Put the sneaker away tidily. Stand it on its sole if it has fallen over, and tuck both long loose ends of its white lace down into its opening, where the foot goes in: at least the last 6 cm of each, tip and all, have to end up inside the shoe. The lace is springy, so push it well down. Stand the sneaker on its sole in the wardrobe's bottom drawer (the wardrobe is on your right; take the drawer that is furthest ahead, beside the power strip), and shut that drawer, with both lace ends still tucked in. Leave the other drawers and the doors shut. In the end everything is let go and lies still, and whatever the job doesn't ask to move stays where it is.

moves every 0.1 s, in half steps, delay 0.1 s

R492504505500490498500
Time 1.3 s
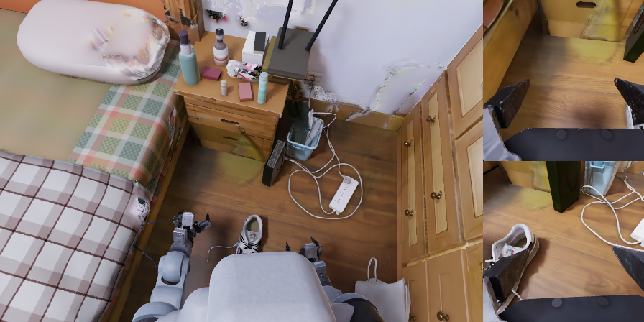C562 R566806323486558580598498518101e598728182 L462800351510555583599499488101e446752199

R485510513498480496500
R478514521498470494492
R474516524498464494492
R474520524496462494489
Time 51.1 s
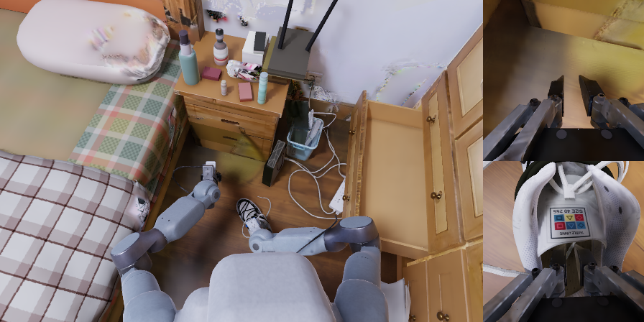C562 R535853339509594534586475545012e603732305 L475827408499574567600500501019e425740289

R497456480e518480507
R495436482
R497424484
R502422496502494506500
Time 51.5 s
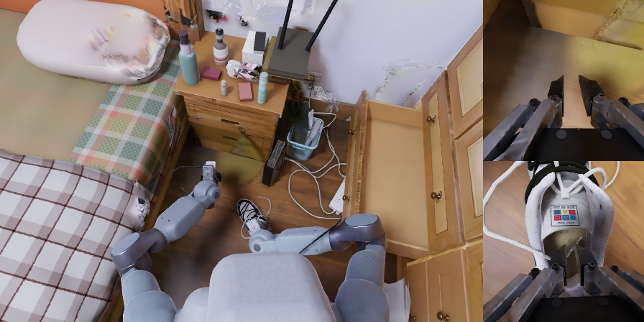C562 R535844335510594533586475545012e607728305 L475827408499574567600500501019e425740289

R507426509503492510500
R520448531505488516500
R519468545506482523500
R536486557508480523500
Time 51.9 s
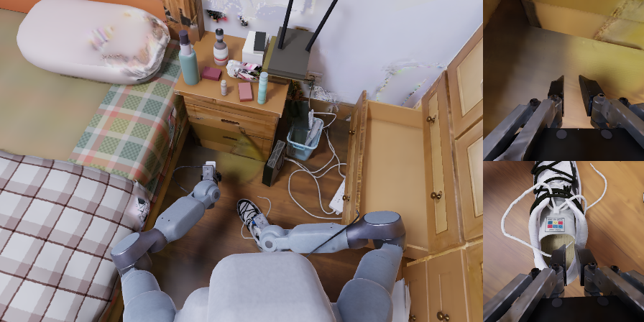C562 R537832339497593535584483551012e618719304 L475827408499574567600500501019e425740289

R536494557508480527500
R538500561508480527500
R542504565510480525500
R533520567509484519506
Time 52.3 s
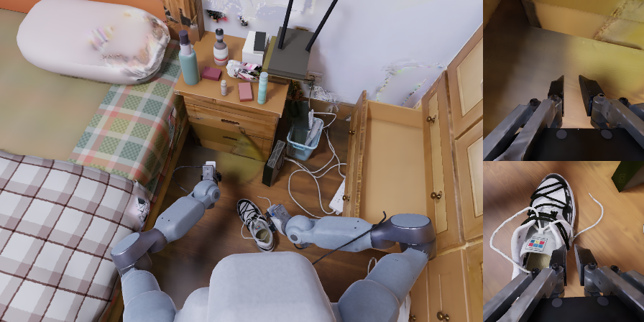C562 R541830351472588539577497563012e630710299 L475827408499574567600500501019e425740289

R529538568507488513506
R518532553508490507500
R515540547506492504506
R507550547506490504505
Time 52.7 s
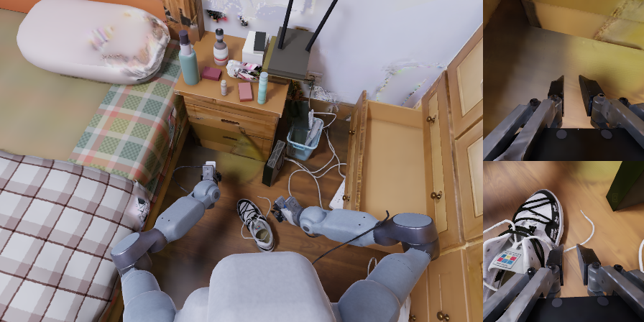C562 R544834363460582540571501570018e631709299 L475827408499574567600500501019e425740289

R508556557508490505500e465544512
R513538537504496502500e480532503
R513538537504496502505
R503538542506492504505
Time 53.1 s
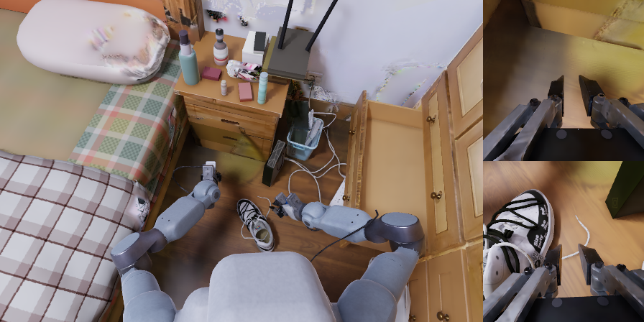C562 R545842371454579540567501575023e625715301 L475827408499574567600500501019e425740289

R505542544504494502500
R511536537504496500500
R508522523
R509520517502498500500
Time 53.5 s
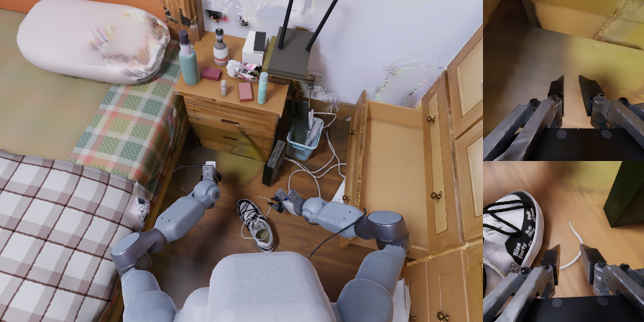C562 R544848378450576541563501577026e618721304 L475827408499574567600500501019e425740289

R503520516
R503520518502496500500
R503516514
R505514512502498500500
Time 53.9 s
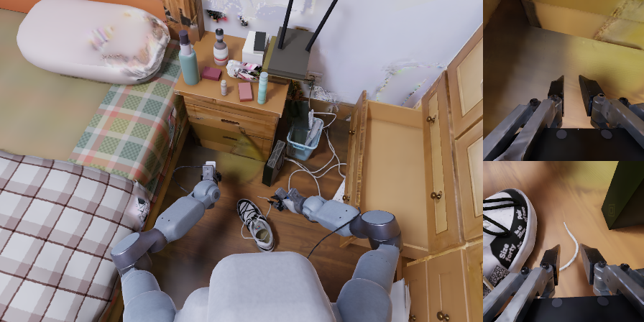C562 R544851382448575540562501579026e614723304 L475827408499574567600500501019e425740289

R503514510
R501514510502498500500
R501512510
R502510504
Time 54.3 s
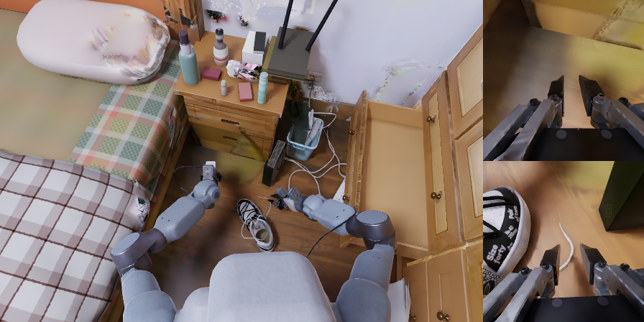C562 R544853384447574540561500580026e612725305 L475827408499574567600500501019e425740289

R502506500
R500504498
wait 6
R496504502500496500500
R494510504500494500500
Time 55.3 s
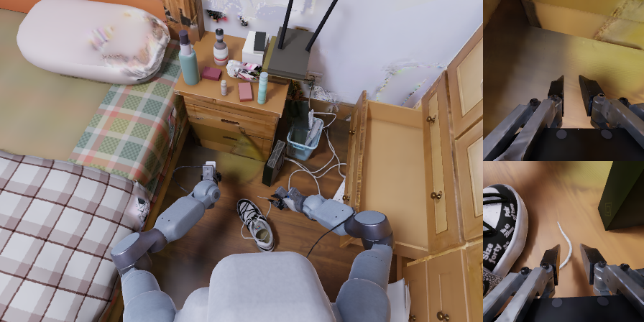C562 R545854384446574540560500580026e610727305 L475827408499574567600500501019e425740289

R496512506500494500500
R498514506500494500500
R500514506500494498500
R498514506500494498500
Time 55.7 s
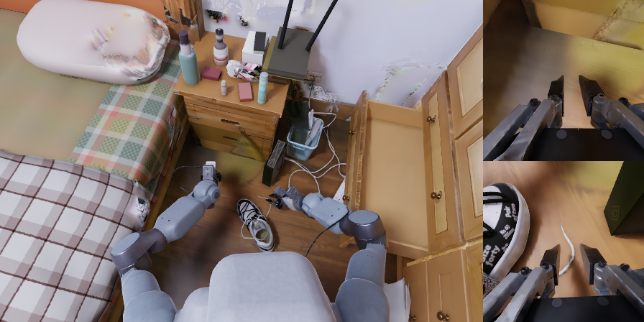C562 R542856385444574538556500583026e606729306 L475827408499574567600500501019e425740289

R498514506500494500500
R498514506500494500500
R502514506500494498500
R501514508500494498500
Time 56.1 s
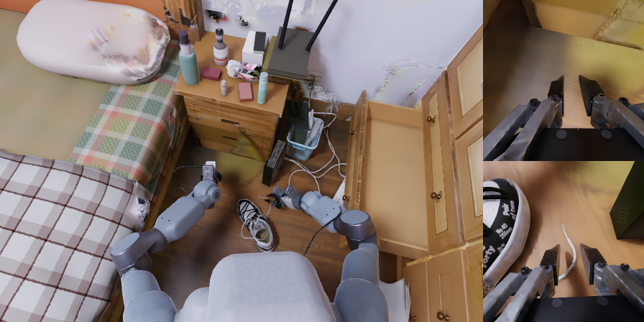C562 R541859386442574535552501586026e600732307 L475827408499574567600500501019e425740289

R499514508500494498500
R500512506502494498500
R506514504
R508516503
